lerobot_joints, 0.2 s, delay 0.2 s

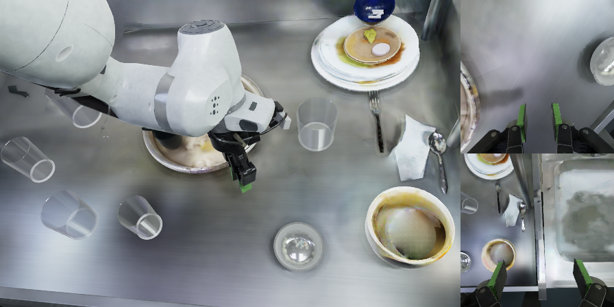R joints -3 -64 -7 -160 -3 125 -7, 346 -361 404, 49 0 -87, 1 -100 0, 87. L joints 6 10 -26 -143 -2 144 39, 403 137 68, -16 -6 -99, -82 -55 16, 35. Camera 0 -1 721, 57 21 -79, 13 -98 -17
{"right_j1.pos": -3.4, "right_j2.pos": -63.8, "right_j3.pos": -7.0, "right_j4.pos": -160.1, "right_j5.pos": -3.0, "right_j6.pos": 124.8, "right_j7.pos": -6.7, "right_grip.pos": 100, "left_j1.pos": 5.7, "left_j2.pos": 10.3, "left_j3.pos": -25.6, "left_j4.pos": -142.9, "left_j5.pos": -2.0, "left_j6.pos": 144.3, "left_j7.pos": 39.1, "left_grip.pos": 40}

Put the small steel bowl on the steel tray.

{"right_j1.pos": -3.4, "right_j2.pos": -63.8, "right_j3.pos": -7.0, "right_j4.pos": -160.1, "right_j5.pos": -3.0, "right_j6.pos": 124.8, "right_j7.pos": -6.7, "right_grip.pos": 100, "left_j1.pos": 2.9, "left_j2.pos": 12.8, "left_j3.pos": -33.0, "left_j4.pos": -146.7, "left_j5.pos": -13.7, "left_j6.pos": 151.0, "left_j7.pos": 43.5, "left_grip.pos": 39}
